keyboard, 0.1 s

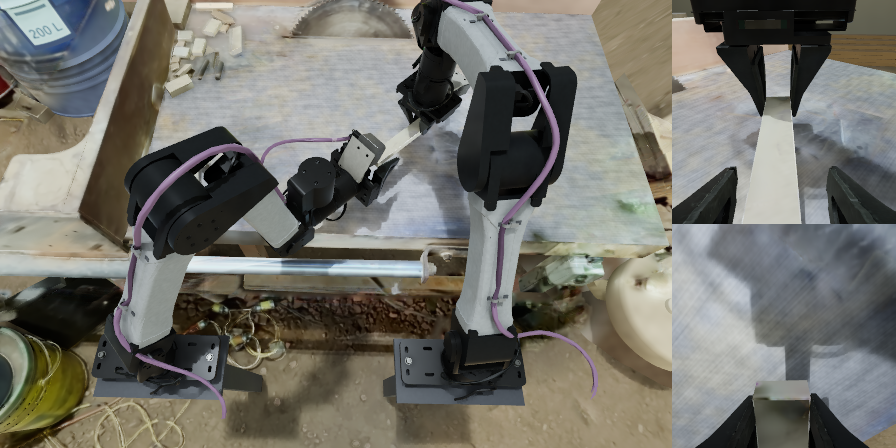R 167 619 495, 1 100 0, 68 0 -73, 24. L 91 609 418, 73 8 67, 68 0 -74, 46. Camera 726, 0 91 41, 100 0 0

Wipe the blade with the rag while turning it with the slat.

R> x24 L> x1
